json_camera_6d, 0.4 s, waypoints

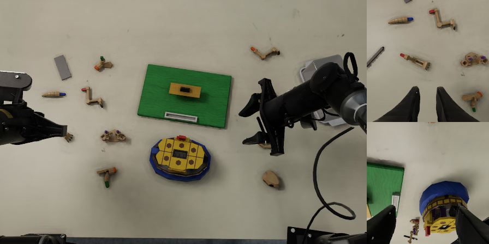R 141 12 801, -55 34 76, 7 93 -37, 61. L -284 3 713, 6 -3 100, 99 11 -5, 17. Camera 865, -1 -33 -94
{"right": {"position": [0.141, 0.012, 0.801], "rotation": [0.835, 0.149, 0.529, 0.067, 0.928, -0.367], "gripper": 0.061}, "left": {"position": [-0.284, 0.003, 0.713], "rotation": [0.109, -0.993, -0.039, 0.993, 0.110, -0.051], "gripper": 0.017}}

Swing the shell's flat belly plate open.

{"right": {"position": [0.087, 0.027, 0.832], "rotation": [0.669, 0.691, 0.275, -0.305, 0.592, -0.746], "gripper": 0.060}, "left": {"position": [-0.302, 0.011, 0.712], "rotation": [-0.041, -0.997, -0.071, 0.999, -0.040, -0.015], "gripper": 0.019}}
